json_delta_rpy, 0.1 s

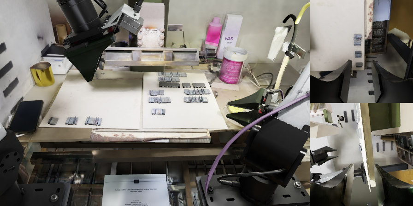R 259 -282 12, 58 81 -13, -13 -6 -99, 36. L 218 87 161, -6 -36 -93, -100 9 2, 36. Camera -246 2 416, 80 -10 -60, -9 -100 4

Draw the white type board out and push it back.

{"right": {"position": {"x": 0.5, "y": 11.1, "z": -1.5}, "rotation": {"roll": 1.0, "pitch": 1.6, "yaw": 2.2}}, "left": {"position": {"x": 1.1, "y": -9.8, "z": -2.9}, "rotation": {"roll": -0.4, "pitch": -0.1, "yaw": 0.2}, "grip": 0.40}}
